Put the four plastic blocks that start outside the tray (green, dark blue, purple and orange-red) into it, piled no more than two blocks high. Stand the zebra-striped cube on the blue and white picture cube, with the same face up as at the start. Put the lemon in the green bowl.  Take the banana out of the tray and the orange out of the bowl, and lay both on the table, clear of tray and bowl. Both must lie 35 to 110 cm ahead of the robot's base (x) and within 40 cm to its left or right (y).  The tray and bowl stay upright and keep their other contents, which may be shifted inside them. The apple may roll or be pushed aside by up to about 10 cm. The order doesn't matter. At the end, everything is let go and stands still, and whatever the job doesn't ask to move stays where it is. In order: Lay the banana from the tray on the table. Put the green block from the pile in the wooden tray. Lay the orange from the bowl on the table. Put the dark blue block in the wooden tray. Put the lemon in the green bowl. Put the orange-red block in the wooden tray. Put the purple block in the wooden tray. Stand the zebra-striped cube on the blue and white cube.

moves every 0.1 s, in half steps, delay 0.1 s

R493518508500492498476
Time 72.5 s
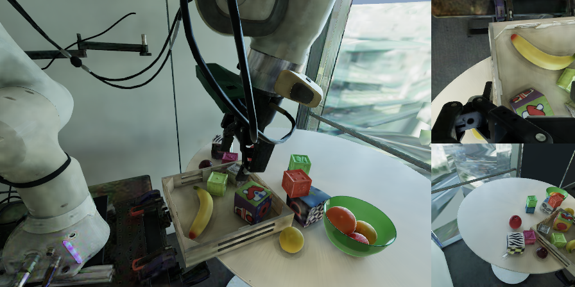C528 R511563339474596506469486594085e416455332

R489534517499484496476
R479570533500458490480
R469598546498434482490
R460612552499412478500
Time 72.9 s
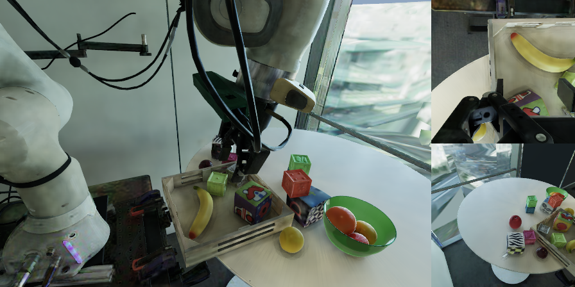C528 R510570343476597503455487588063e417454332

R454614553501400475500
R454608551507394474500
R453604549511392473500
R455600549513400475500
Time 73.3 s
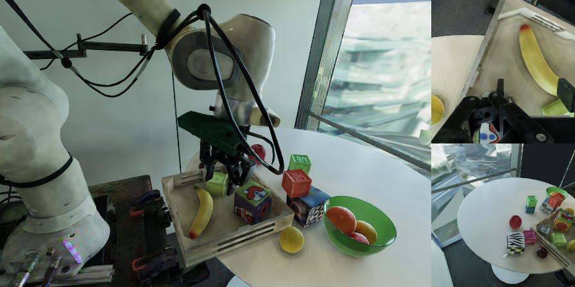C528 R505588351488599495417493556063e417454333

R455598549514408479500
R463580539513432485500
R471566529508452490500
R487540515505472495500
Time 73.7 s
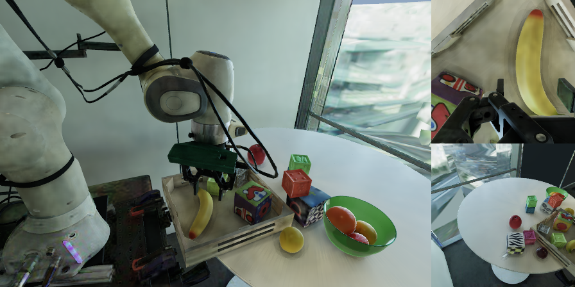C528 R498602358498600498402498521063e420454333

R497520507503484497500
R504506501503492497500
R506500501503494497500
R506498501
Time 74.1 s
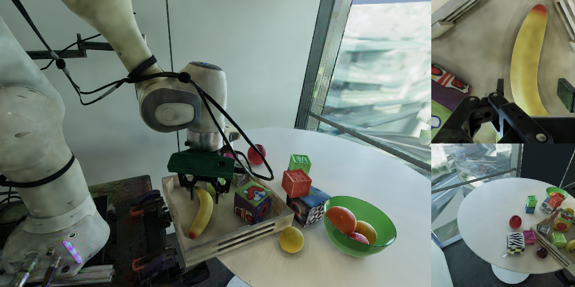C528 R497604359499600499401499515063e422454334

R504498501
hold
hold
hold
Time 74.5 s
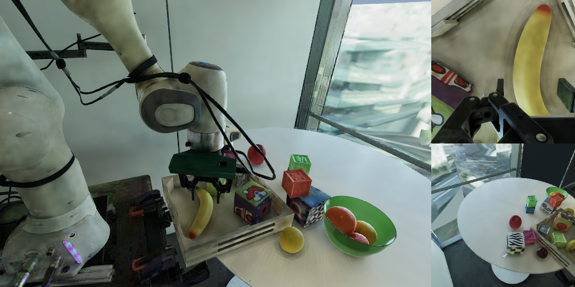C528 R498604359500600500401500513063e422455334

hold
hold
hold
hold
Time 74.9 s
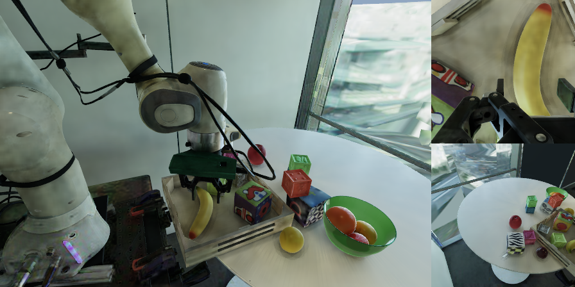C528 R498604359500600500401500513063e423455334

R497514497500504500500
R496528493500508500500
R496544491500508500500
R498556490498508500500
R501558494
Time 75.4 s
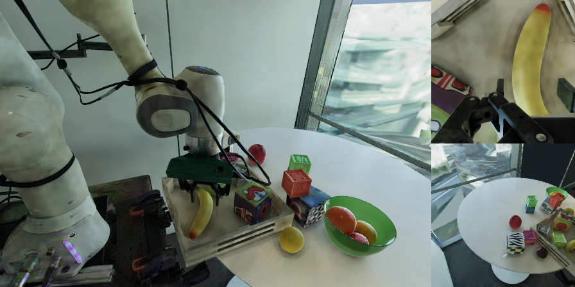C528 R497608358501600501401501517063e426455336

R503554495
R503546497
R505536497
R508524498
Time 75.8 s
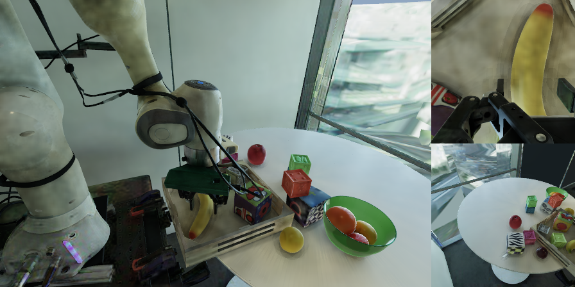C528 R496614358501600501402500518063e433456340

R510514498
R510508500
R512506499
R510504500498500500460
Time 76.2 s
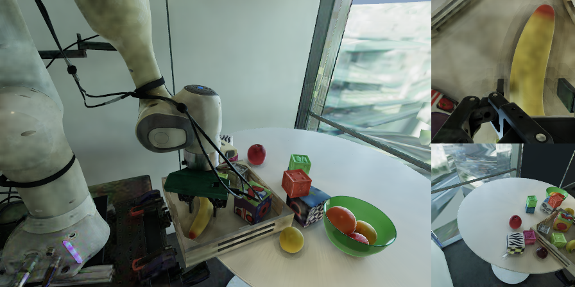C528 R496615358500600501402500518061e435456341

R510506500498500502460
R510506500498500502460
R506506501498500502460
R502504500498498502460
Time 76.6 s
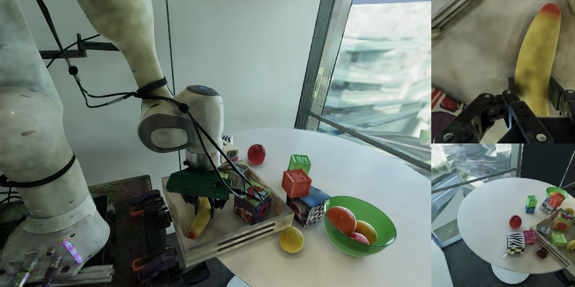C528 R498616358501600500402501518033e436456342

R498504498498500502466
R495504497498500502466
R495504497498500502466
R495504497
R495504497
R495504497
R495504497
R495504497
R495504497
R495504497
R493484495
R492466493
R499418494
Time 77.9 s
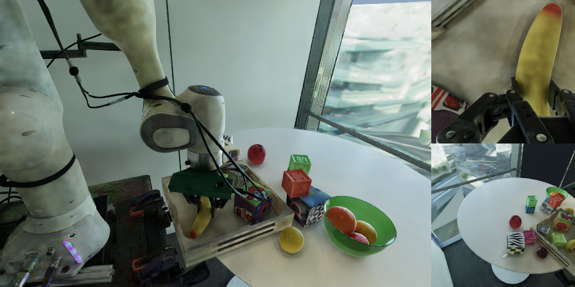C528 R498616358500600500401500517033e434456341

R505370495
R538330504503504497490
R562308513505506493490
R595322524503506493490
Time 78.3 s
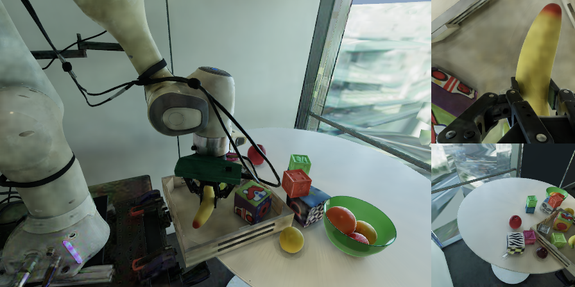C528 R503600359497600500401497516033e425455335

R619346532501504494490
R642388541
R657422554
R669456562
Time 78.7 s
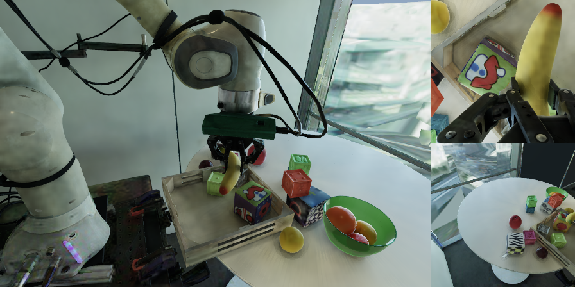C528 R521579364502600502402501517033e423455334

R679478564495502505490
R688496564495500505490
R692504563495500505490
R692512565495500505490
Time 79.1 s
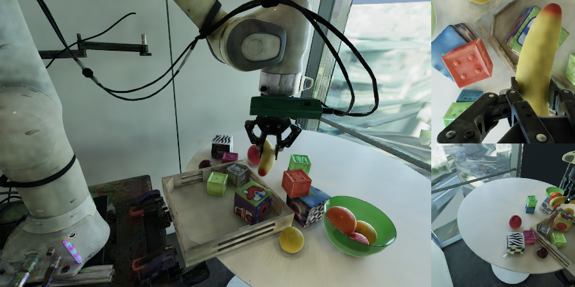C528 R546576373502600502402501518033e441459345

R692516567
R690528567
R690538565
R683562561
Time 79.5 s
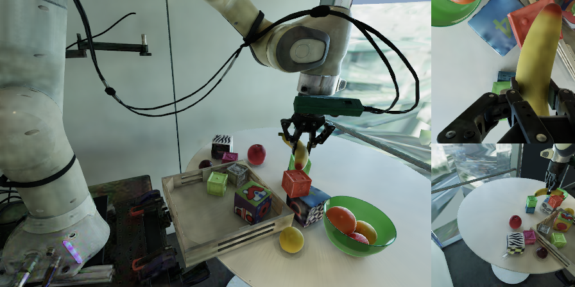C528 R571580383501600500402501517033e462471358

R678582556
R653602545
R633616537
R598610526
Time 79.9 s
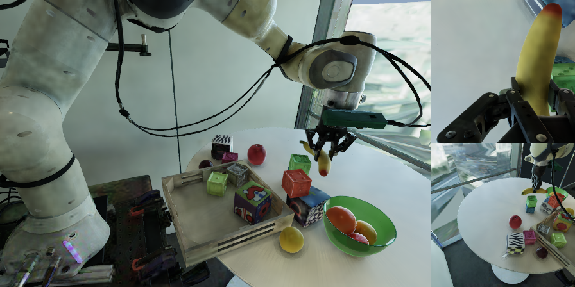C528 R592594391500600498401500517033e479491365

R573596517
R551570509
R538548504504504499490
R527528502506504499490
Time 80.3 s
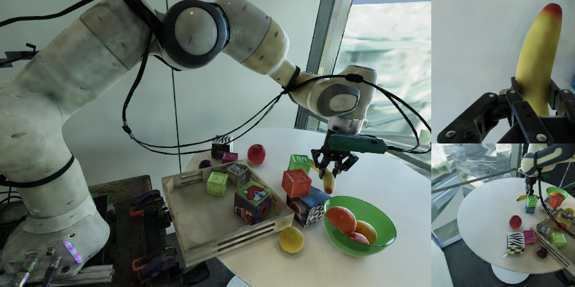C528 R599612393499600497401500515033e488507367

R523516501506506499490
R518508500506506499490
R518504498505506497490
R516502499505506497490
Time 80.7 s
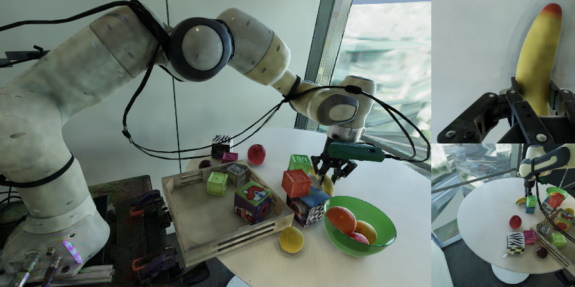C528 R600616393498600497401499515033e490512367

R516500499505506497490
R516496499505506497490
R516496497505506497490
R516496497505506497490
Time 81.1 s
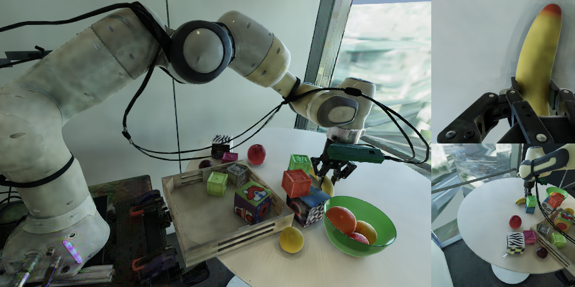C528 R600617393499600497401499515033e490513367

R514494497505506497490
R514494497505506497490
R514494497505506497490
R513494495506506499490
R509494496504506499490
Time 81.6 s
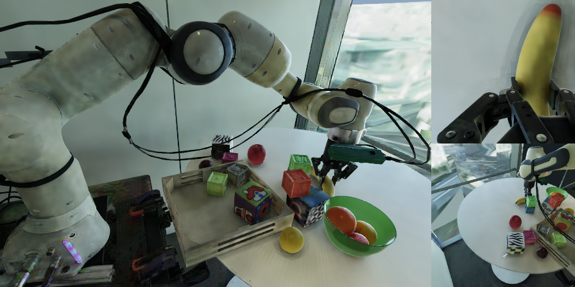C528 R601617393499600499401499516033e491513366

R506494499
R502496502
R499496504
R499498504
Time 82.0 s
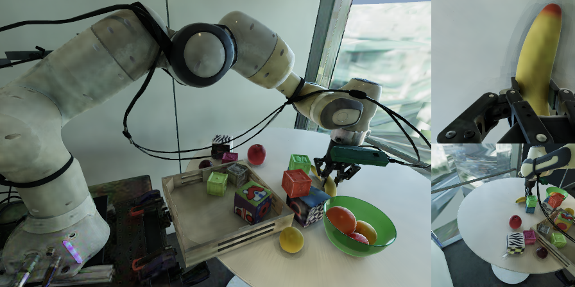C528 R602617393499600501402499518033e491513365

R498498500
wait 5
R497498497
R499500496
R499500496
R499498494498500500523
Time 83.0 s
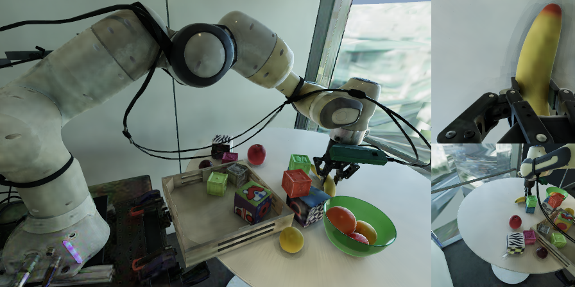C528 R602616394500600501402499518033e491513365

R499498496498500500523
R497498497498500500523
R498498498500500500516
R496480501500500500506
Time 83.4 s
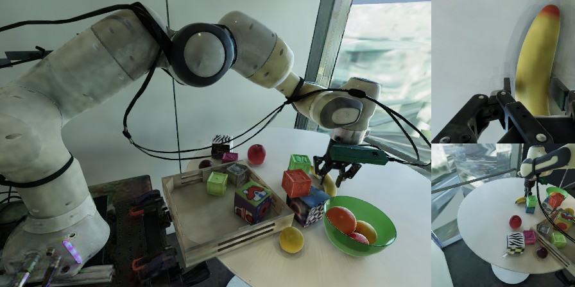C528 R602616393500600500402500518056e491513365

R496462501
R494416499500500500521
R488372501500498502521
R465340501500498502522
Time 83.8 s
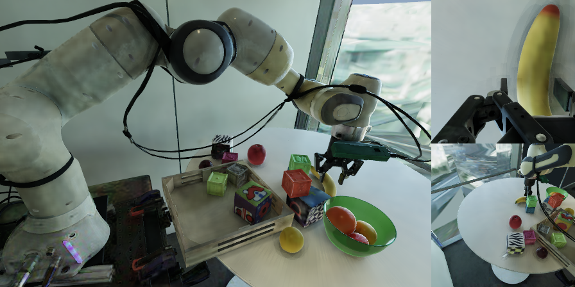C528 R603610393501600499402501518065e490509365

R444324504501498504512
R407362506
R373408507
R348466508501498506500
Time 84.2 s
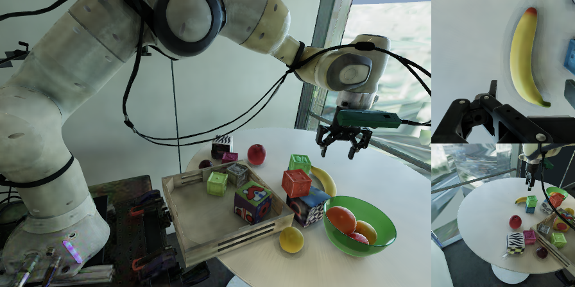C528 R598587395502600500401502517077e483496365

R340504506
R360518504
R381518497
R419508493
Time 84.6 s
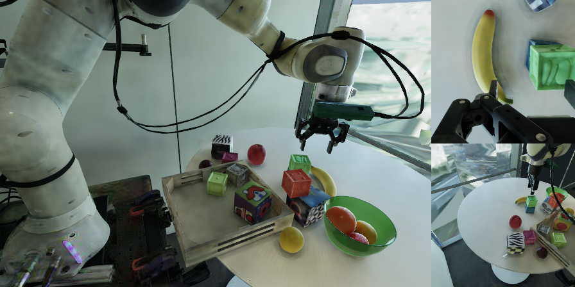C528 R581588397499600499401499516077e474483365

R447498491
R470492492
R481492496
R485492499
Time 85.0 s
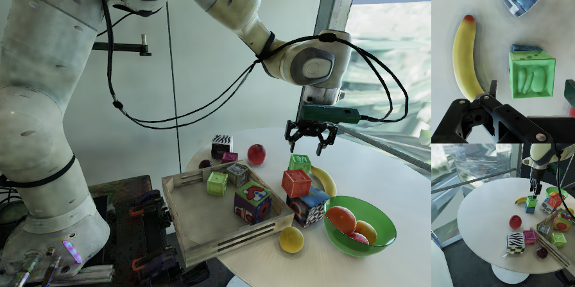C528 R576589397499600499401499517077e470479364

R487494499
R488494501
R490496500
R494496501
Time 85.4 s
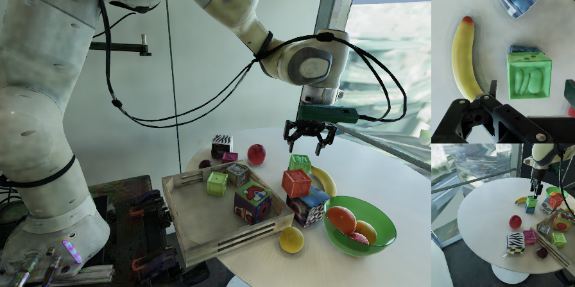C528 R575588396500600500401500517077e469477363

hold
hold
R503502503
R505502503
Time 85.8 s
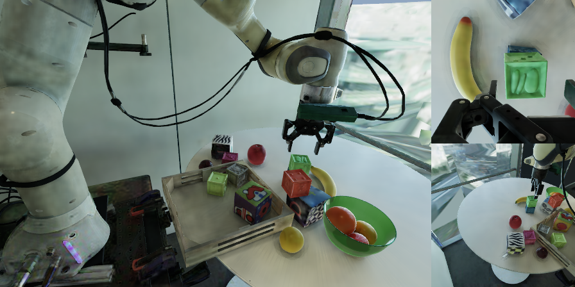C528 R574588396500600500401500517077e468476363

R505502503
R504502501
R504502501
R504502501
R504502501
R506518501
R507534503500496500500
R507552503
R506564501
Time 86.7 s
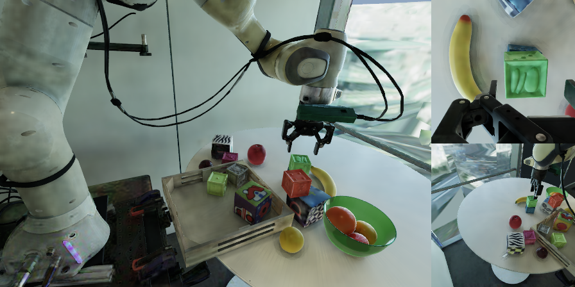C528 R574590397500600500401500516077e469477363

R506564499
R503556497
R504542499
R502532500
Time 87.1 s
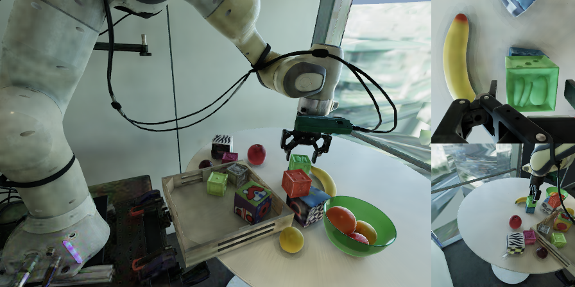C528 R574598397500600499401500516077e471480365

R502520500
R502512500
R502508500
R502506500
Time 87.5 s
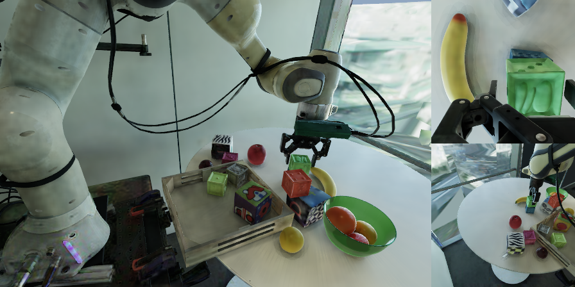C528 R575600397500600499401500515077e472481365

R500506500500498502460
R500506502500498502460
R501504504502500502460
R501502504502500502460
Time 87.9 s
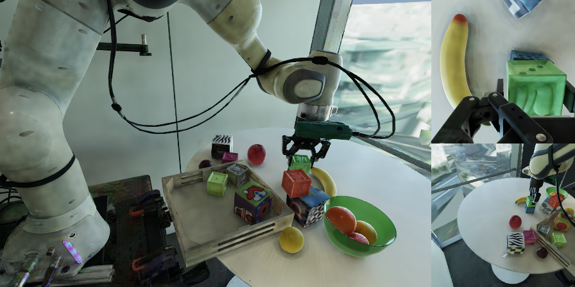C528 R574601396500600499401500514054e472481365

R501500504502500500460
R501500504500500500460
R501500504500500500460
R501500504500500500460
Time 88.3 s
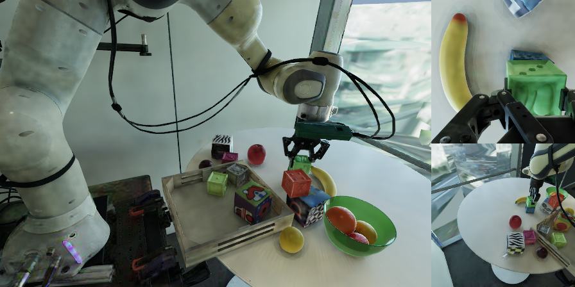C528 R575601396500600500401500514048e472481365

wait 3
R500482502
R500464502
R486424491500508500490
R471386478498514502490
R429364448498532502490
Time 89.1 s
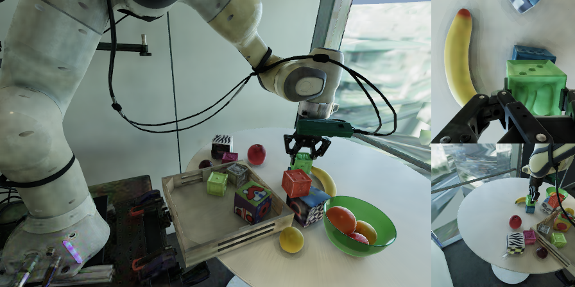C528 R575594397501600501401501516048e469477363

R394354418498546502490
R356378392497562503490
R327406374495570505490
R308438368495576505490
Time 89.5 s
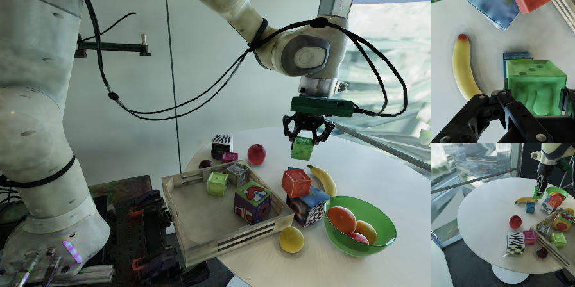C528 R566578388501600502408500539048e458468356

R301460367497580503490
R300474369498580500490
R305480372500580498490
R308482378500574498490
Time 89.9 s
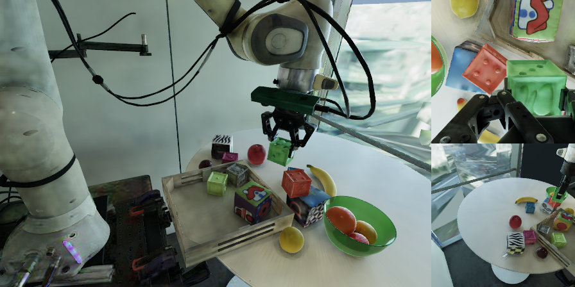C528 R543574370498600499429499571048e438458344

R312480379501570496490
R334496393501556494490
R353512407501544494490
R395556439501530494490
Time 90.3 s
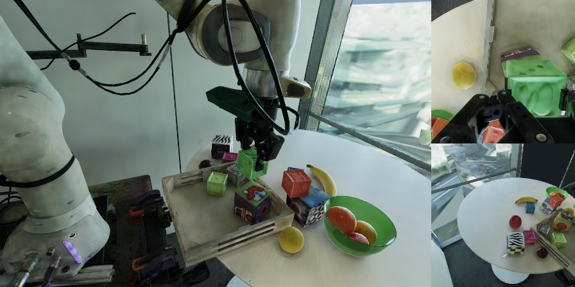C528 R521573354497600500453499588048e420455332

R431596464501520494490
R459628482499512496490
R475644489498508498490
R485636489496506501490
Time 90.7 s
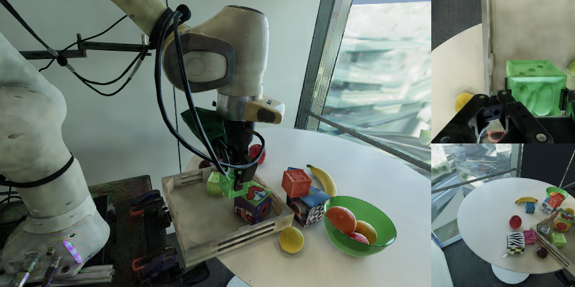C528 R514587350500600501459499591048e418455331

R490622492496504501490
R495596495
R495578497
R495558497
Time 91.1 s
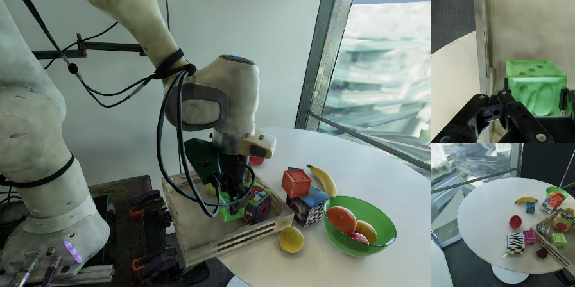C528 R513603350500600500460500592048e430455336

R495546497
R495534497
R495528497
R495522495
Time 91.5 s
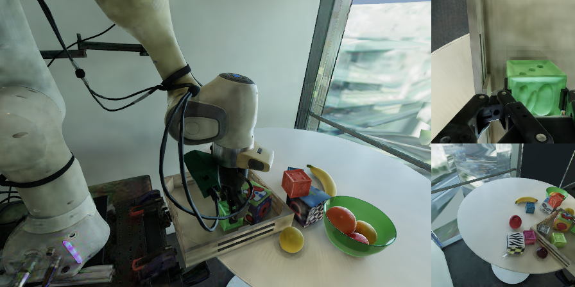C528 R513609350500600500460500592048e437457340

R495518495
R495512497
R495506497
R496502499
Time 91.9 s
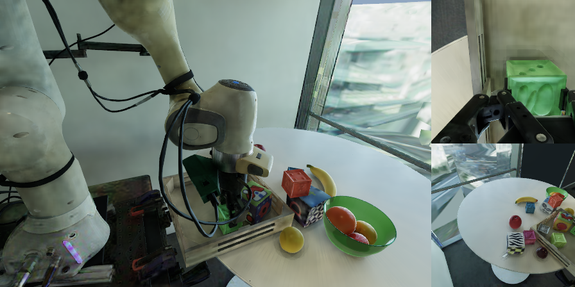C528 R513611349500600500460500592048e440457341

R496500499
R496498499
R496498499
R495498497
R495498497
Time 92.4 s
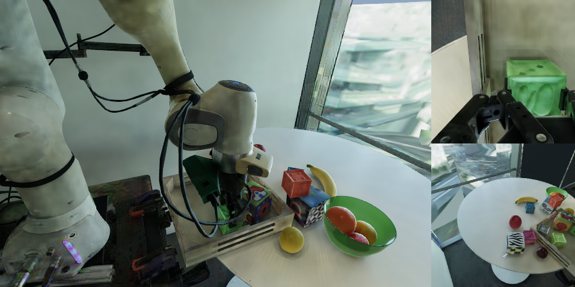C528 R513611349500600499460500592048e440457342

R496498499
R496498501
R496498501
R496498501
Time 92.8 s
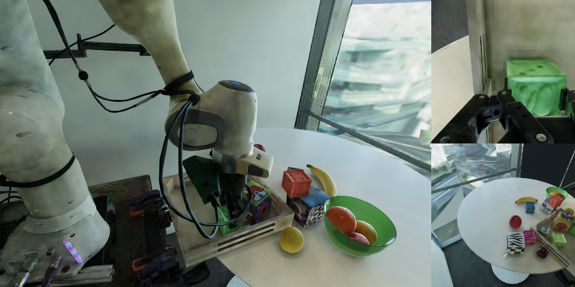C528 R513612349500600499460500592048e440457342

R496498501
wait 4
R500496500500500500517
R500498500500500500517
R498498500500500500517
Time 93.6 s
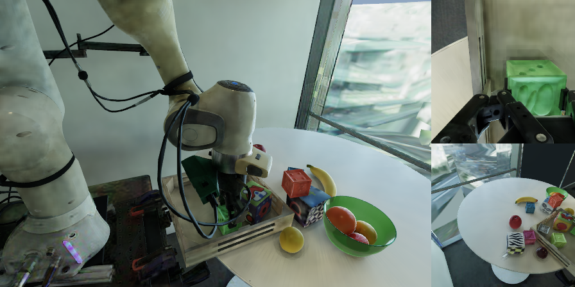C528 R513611349500600500460500592059e439457341

R498500500500500500511
R498480498
R500462498
R503416497500502502515
